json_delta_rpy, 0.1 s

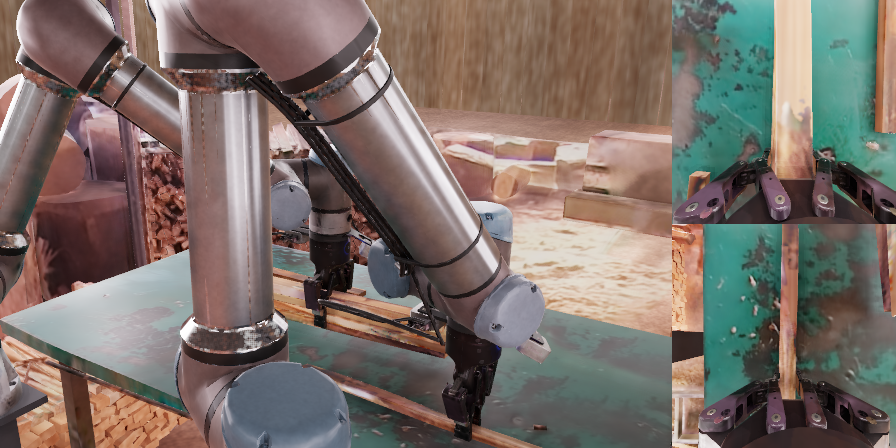R 359 -351 25, 0 0 -100, 100 -2 0, 27. L 516 -6 42, 0 1 -100, 100 5 0, 60. Camera -405 -634 570, 79 53 -30, 55 -83 0

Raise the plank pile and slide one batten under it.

{"right": {"grip": 0.00}, "left": {"grip": 0.22}}
